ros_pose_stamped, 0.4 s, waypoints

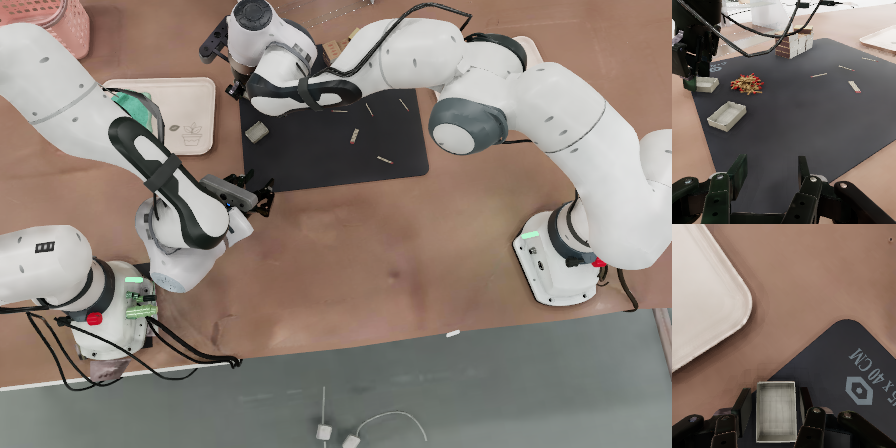R 490 183 23, 18 25 -95, 79 -61 -1, 48. L 221 152 50, 73 -46 -50, -53 -85 0, 50. Camera -163 3 1040, 25 -2 -97, -11 -99 -1
right_pose: {position: {x: 0.4899, y: 0.1826, z: 0.0230}, orientation: {x: -0.888, y: -0.433, z: -0.139, w: 0.072}}
right_gripper: {position: 0.0483}
left_pose: {position: {x: 0.2214, y: 0.1522, z: 0.0496}, orientation: {x: 0.833, y: -0.239, z: 0.479, w: 0.137}}
left_gripper: {position: 0.0503}

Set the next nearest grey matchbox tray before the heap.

right_pose: {position: {x: 0.4900, y: 0.1834, z: 0.0204}, orientation: {x: -0.886, y: -0.437, z: -0.139, w: 0.070}}
right_gripper: {position: 0.0310}
left_gripper: {position: 0.0499}
